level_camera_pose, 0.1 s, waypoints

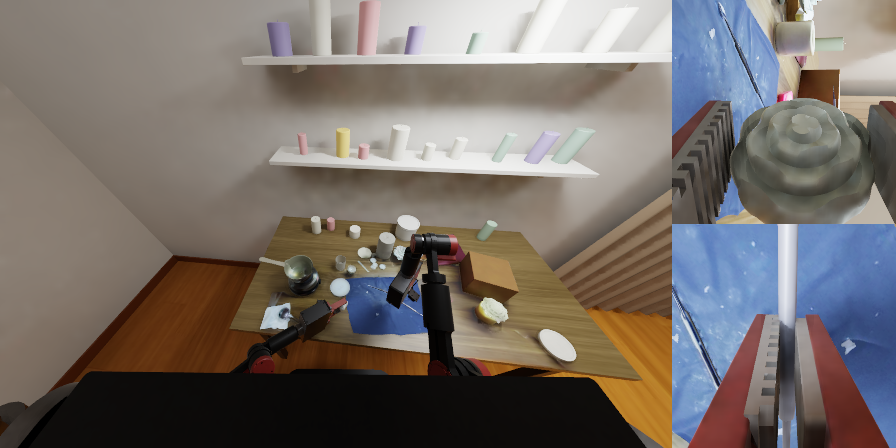R 219 663 304, 6 100 -4, -64 1 -76, 4. L 12 677 290, 81 21 55, 21 -98 7, 39. Base. Camera 784, -1 69 73, 100 1 0
R555666326506600496436501424004 L503669322581521555521402507039 B500500500

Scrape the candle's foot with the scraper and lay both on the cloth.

R554665326507600496438501422000 L504669324582520554512402518000
